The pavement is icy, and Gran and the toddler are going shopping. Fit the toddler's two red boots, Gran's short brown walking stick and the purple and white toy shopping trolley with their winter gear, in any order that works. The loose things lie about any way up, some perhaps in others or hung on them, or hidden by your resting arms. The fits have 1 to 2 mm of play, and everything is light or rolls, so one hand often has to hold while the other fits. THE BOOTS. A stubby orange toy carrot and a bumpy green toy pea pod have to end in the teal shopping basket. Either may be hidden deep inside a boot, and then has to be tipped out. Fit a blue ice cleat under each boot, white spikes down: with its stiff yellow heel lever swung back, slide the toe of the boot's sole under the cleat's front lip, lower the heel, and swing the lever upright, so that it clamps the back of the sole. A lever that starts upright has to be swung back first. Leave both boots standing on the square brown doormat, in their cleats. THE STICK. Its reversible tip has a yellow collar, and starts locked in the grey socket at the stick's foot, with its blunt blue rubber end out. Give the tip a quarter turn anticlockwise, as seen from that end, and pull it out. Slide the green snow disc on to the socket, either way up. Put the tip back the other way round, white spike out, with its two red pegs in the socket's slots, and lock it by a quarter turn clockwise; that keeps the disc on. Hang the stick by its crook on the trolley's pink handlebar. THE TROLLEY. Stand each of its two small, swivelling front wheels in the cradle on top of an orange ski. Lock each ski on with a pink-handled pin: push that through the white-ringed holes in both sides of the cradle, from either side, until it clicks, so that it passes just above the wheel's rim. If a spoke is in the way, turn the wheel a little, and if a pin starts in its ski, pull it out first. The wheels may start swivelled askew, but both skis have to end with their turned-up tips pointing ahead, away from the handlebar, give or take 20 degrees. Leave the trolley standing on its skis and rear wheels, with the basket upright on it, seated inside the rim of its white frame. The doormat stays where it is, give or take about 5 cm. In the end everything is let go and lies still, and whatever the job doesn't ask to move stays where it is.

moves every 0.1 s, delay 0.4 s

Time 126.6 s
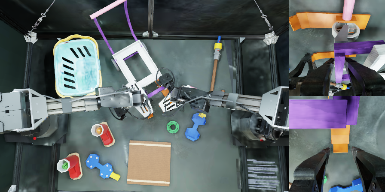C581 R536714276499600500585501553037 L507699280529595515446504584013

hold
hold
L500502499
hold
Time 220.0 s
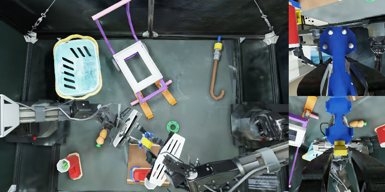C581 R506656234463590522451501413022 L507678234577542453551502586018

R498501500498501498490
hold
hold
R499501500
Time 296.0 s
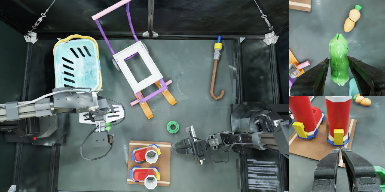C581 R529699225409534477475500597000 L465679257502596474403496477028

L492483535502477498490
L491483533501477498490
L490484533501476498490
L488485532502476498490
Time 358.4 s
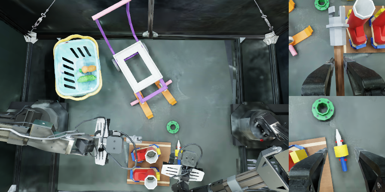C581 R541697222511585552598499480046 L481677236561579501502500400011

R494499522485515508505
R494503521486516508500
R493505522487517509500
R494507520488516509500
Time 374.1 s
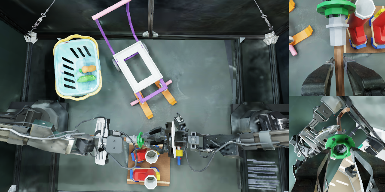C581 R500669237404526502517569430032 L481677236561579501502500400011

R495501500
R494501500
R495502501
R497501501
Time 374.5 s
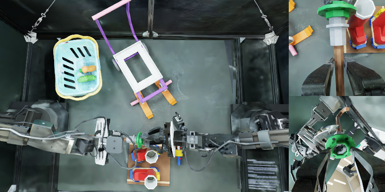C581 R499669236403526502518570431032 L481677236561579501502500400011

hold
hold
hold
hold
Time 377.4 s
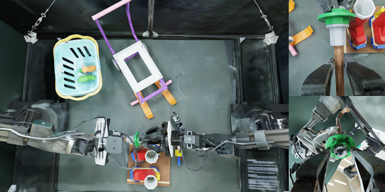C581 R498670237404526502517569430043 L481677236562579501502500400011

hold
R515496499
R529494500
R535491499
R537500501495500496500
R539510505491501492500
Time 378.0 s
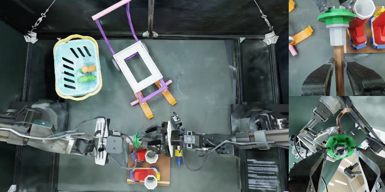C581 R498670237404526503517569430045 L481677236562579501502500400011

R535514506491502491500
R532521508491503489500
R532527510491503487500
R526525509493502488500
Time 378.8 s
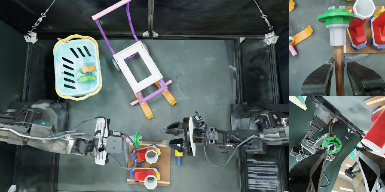C581 R520675240409542501525555420045 L481677236562579501502500400011

R509518499514488491505
R507516499515488492505
R505514498515487493500
R504515497514486492500
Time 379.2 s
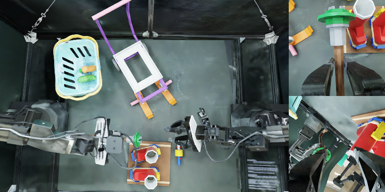C581 R525683240416554498541561432045 L481677236562579501502500400011

R503513497514486493500
R502513498515486494500
R502512497515485494500
R502511497514485494500
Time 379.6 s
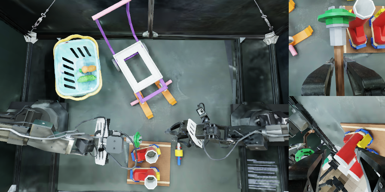C581 R527687239421561495556568453050 L481677236562579501502500400011

R503511498513485494500
R503511497513485495500
R503511497514484495500
R503511497514483495500
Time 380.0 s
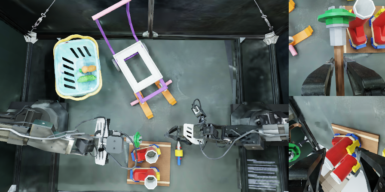C581 R527689238426566492566571476050 L481677236562579501502500400011

R504511498513483495500
R504510498513483496500
R504510498512483496500
R504510497511483496500
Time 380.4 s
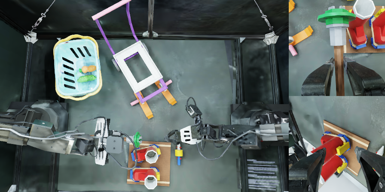C581 R528692237432572489572569506050 L481677236562579501502500400011

R503509498510483496500
R504508497509483496500
R504507498509484497500
R505508497509483497500
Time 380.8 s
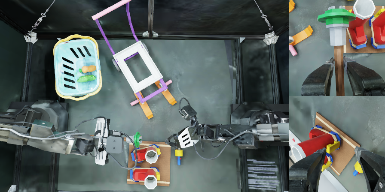C581 R529695236437577486570563535050 L481677236562579501502500400011

R504507497509482497500
R504507497509482497500
R505507497508482497500
R505507497508482498500
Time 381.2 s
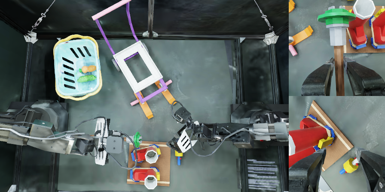C581 R530697235443580483560555558050 L481677236562579501502500400011

R504506498507482498500
R504505498507482498500
R505506498507482498500
R505505497506481499500
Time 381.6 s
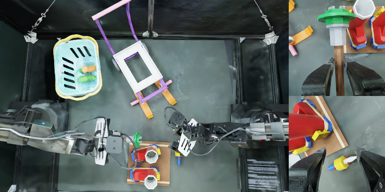C581 R531698233449584479544546577050 L481677236562579501502500400011

R505505497506480499500
R505505498505481499500
R505505497505482499500
R505504497505482499500
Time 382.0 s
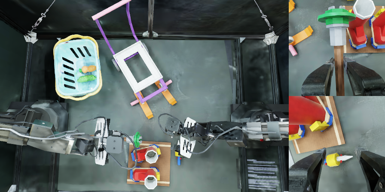C581 R532700232456586475522538590050 L481677236562579501502500400011

R505503497504481500500
R505503497504480500500
R505503497503481500500
R504502497503481500500
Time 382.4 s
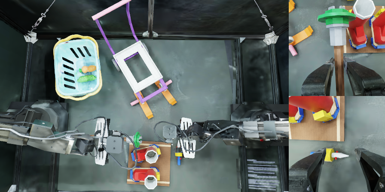C581 R533701231462588471497530595050 L481677236562579501502500400011

R504502497503481501500
R505502497502481501500
R506502496502480501500
R505501497501480501500
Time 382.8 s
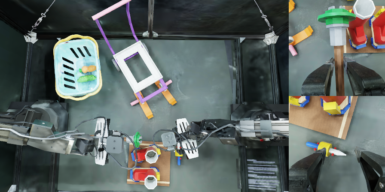C581 R534702230469589467471524593050 L481677236562579501502500400011

R505501496501481501500
R505500496500481502500
R506501496500481502500
R505500496500481502500
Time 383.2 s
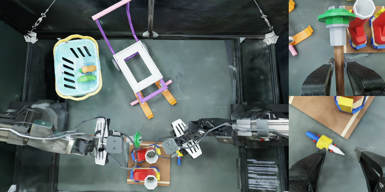C581 R535702228475589463445518582050 L481677236562579501502500400011

R505499497499481502500
R505499496499481502500
R505499496498481502500
R505499495498481502500
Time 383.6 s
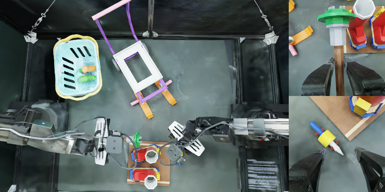C581 R537702227481589459425513564050 L481677236562579501502500400011

R505499496498481503500
R505498496497481504500
R505498495497481503500
R505498496496482503500
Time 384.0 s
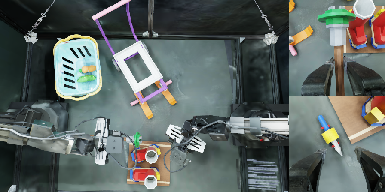C581 R538701226488588455409509541050 L481677236562579501502500400011

R505498495496482504500
R506497496496482504500
R505498496496489501500
R504498497497496499500
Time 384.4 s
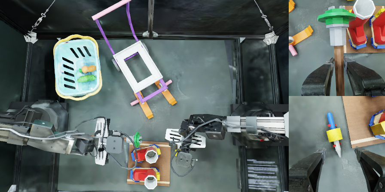C581 R539701225493587452402503519050 L481677236562579501502500400011

R503499498
R502499498498502498500
R503500498498502498500
R503500498498502498500
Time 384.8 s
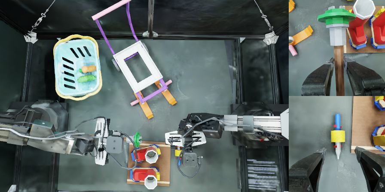C581 R540700224498586448400497498050 L481677236562579501502500400011

R503500499
R503500499
hold
R502501500
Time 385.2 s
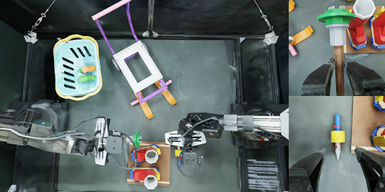C581 R540700224498585448400497499050 L481677236562579501502500400011

hold
hold
hold
hold
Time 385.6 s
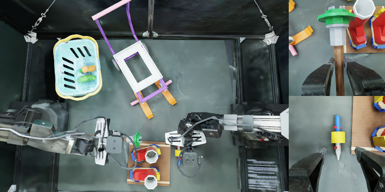C581 R540700224499585447400498499050 L481677236562579501502500400011

hold
R500511495
R499519492
R500520492
R501517489
R501516489
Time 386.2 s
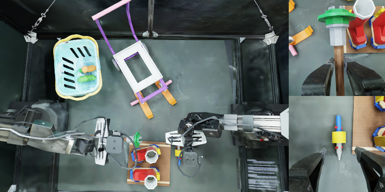C581 R540701223499585447400499501050 L481677236562579501502500400011

R501514489
R501509492
R501507493
R501507493
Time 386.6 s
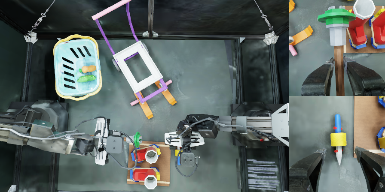C581 R540707221498585447400499502050 L481677236562579501502500400011

R502508492
R502508492
R501507493
R501507493
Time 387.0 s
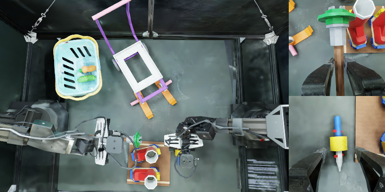C581 R540710220498585447400499502050 L481677236562579501502500400011

R502505494
R503504495
R502502496
R502501496
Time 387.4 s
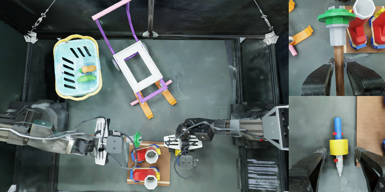C581 R539712219498585447400499502050 L481677236562579501502500400011

R502502496
R502501496
R501501497
hold
hold
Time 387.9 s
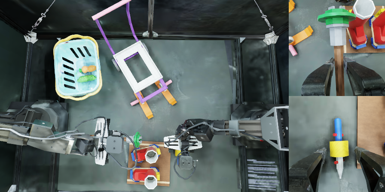C581 R540713218498585447400499502050 L481677236562579501502500400011

hold
hold
R500500500500500500460
R500500501500500500460
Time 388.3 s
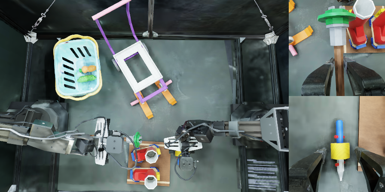C581 R540713217499585447400499501050 L481677236562579501502500400011

R500500500500500500464
R500500500500500499469
R500500500500500500469
R499499501500500500469
hold
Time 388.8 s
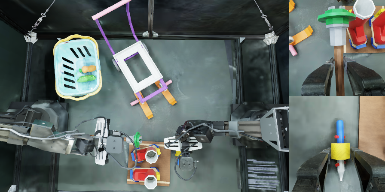C581 R540713217499585447400499500031 L481677236562579501502500400011

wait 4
R498480501500502500490
R497461501500504499490
R490449502499510498490
R485449504498515497490
R484453506497518496490
R484455508497519496490
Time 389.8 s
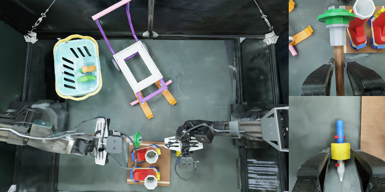C581 R541709217501585447400502502031 L481677236562579501502500400011

R485459509497520496490
R487463509497520496490
R488468509497520496490
R487470509496520496490
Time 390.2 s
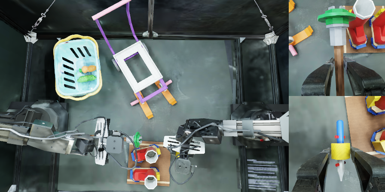C581 R537694218497584445403511523031 L481677236562579501502500400011

R488474509496519496490
R488475509496520496490
R488476509495520496490
R488476509495520496490
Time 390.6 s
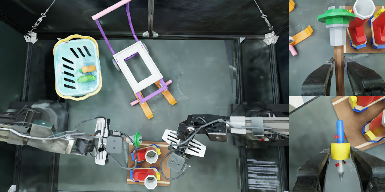C581 R534685221492583444413521545031 L481677236562579501502500400011

R488477509495520496490
R488478508494519496490
R488479508494519496490
R488480509494519496490
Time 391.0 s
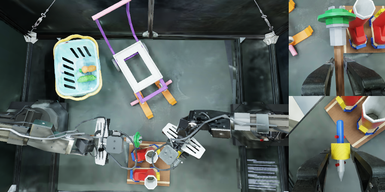C581 R531680224487582444429532563031 L481677236562579501502500400011

R488480509494520496490
R488480510494520496490
R488480510494519496490
R487479510493519496490
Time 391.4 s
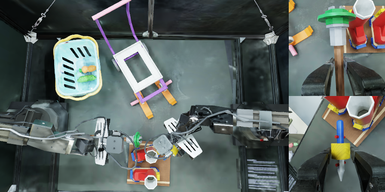C581 R529676226482580443450542575031 L481677236562579501502500400011

R488479510493519496490
R488479510493519496490
R489479510493519497490
R489479511493519497490
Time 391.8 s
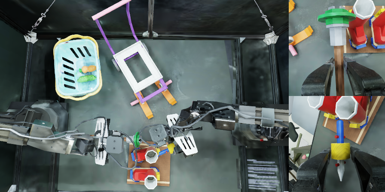C581 R526673229477578442474552581032 L481677236562579501502500400011

R488479512492519496490
R487479512492519496490
R486483509495513499490
R486487506498507502490
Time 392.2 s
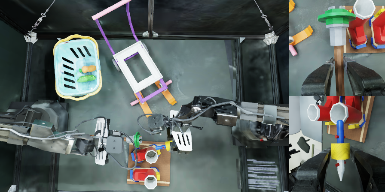C581 R524670232471576442499561580032 L481677236562579501502500400011

R486490504499504503490
R486493504499503502490
R487495503499503502490
R487495504499503502490
